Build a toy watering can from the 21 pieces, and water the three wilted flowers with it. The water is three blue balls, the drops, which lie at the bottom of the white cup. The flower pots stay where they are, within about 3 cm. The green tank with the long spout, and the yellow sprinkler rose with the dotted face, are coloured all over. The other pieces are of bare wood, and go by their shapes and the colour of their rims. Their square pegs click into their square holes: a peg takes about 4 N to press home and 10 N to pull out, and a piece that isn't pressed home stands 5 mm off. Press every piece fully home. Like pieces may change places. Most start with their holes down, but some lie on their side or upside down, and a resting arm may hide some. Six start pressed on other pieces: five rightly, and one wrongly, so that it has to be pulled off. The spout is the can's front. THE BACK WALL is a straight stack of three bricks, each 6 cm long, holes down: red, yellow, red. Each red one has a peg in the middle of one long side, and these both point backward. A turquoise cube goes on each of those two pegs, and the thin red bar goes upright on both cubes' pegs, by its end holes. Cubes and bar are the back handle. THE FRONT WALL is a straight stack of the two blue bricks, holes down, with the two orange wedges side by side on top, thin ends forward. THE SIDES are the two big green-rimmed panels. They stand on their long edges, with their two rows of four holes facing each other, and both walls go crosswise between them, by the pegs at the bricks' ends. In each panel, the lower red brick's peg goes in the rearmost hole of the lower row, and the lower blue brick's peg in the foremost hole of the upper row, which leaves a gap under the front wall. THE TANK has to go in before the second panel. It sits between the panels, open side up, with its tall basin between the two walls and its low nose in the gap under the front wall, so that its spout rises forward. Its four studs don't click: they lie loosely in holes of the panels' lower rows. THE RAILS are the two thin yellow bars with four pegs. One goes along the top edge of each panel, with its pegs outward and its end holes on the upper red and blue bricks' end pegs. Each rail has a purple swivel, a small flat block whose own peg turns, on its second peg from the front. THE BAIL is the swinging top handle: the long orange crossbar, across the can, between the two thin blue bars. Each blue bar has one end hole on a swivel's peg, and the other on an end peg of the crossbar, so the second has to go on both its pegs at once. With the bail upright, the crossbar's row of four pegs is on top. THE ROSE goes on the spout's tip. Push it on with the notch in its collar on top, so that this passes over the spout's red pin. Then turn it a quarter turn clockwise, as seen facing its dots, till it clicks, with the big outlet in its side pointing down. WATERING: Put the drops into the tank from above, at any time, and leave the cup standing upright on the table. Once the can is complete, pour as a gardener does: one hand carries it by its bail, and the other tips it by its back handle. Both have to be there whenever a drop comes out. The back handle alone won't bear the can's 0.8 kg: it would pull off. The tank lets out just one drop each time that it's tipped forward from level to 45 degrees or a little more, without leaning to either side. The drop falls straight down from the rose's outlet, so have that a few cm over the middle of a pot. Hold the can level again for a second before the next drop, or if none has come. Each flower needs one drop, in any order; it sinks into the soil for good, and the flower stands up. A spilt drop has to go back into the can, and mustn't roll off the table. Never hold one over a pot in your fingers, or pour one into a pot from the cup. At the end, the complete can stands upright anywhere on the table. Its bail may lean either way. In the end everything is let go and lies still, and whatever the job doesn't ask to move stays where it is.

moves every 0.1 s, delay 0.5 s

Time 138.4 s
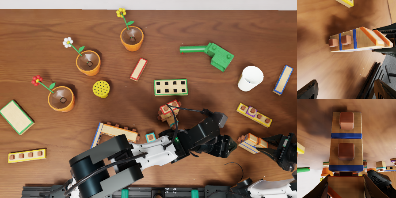C570 R588709284437568538448499415031 L566704281583555505552424460058

R505503503502499497490
R506503503502499496490
R508504502502499496490
R509504502503498495490
R510505502503498494490
R512505501502498493490
R511505501502498493490
R511505501502498494490
R511505501502498494490
R511506500502498494490
R511506500502498493490
R511505501502498493490
R511505500502498494490
R511506500502498494490
R511506501502498493490
R511506501502498493490
R511506502502498493490
R511506503502498493490
R511506503502498493490
R511506503502498493490
R511506503502498493490
R511506503502497493490
R511506502502497493490
R510507502502497493490
R510507502502497493490
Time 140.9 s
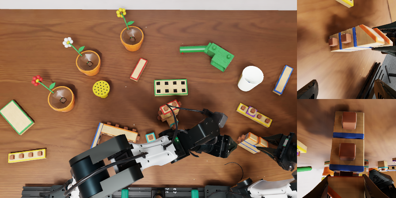C570 R588709284437567539447500415031 L566704281584555505552424460058

R510507502502497493490
R510506502502497493490
R510507502502497493490
R506508498495498491490
R501509494488498489490
R502512493485498485490
R504514491483499483490
R507516488484499486490
R507519485486499489490
R509522482486498491490
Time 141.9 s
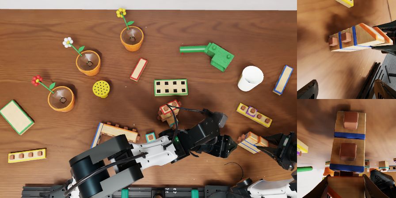C570 R588709285439569539447500415031 L566704281584555505552424460058

R510524479486496490490
R511525477485495489490
R512526475484494488490
R512526475484495489490
R512525475484495489490
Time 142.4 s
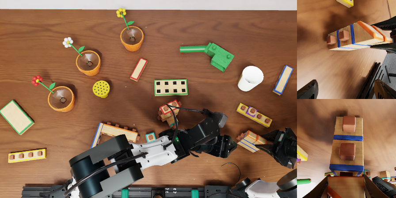C570 R587710286447578532446498416031 L566704281584555505552424460058

R512525475484494489490
R512525475484494489490
R509518483489496491490
R506512491494498494490
R504506497497499496490
R501500502501500498490
R502502501500500497490
R503504498499499496490
R503504498499499496490
R503504498499499496490
R503504498499499496490
R503504498499499496490
R503504498499499496490
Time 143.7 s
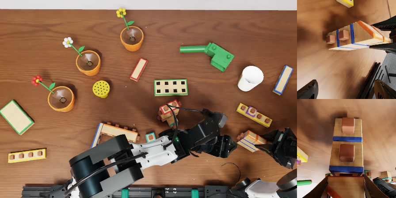C570 R587710286447578532446498416031 L566704281584555505552424460058

R503504498499499496490
R503504498499498496490
R503504498499498496490
R503500502502499497490
R502495507504500498490
R502493508506501499490
R502492509506501499490
R503499501501499497490
R505506494496498495490
R505506493496498495490
R504506493496498495490
R504505494497498496490
R504505494497498496490
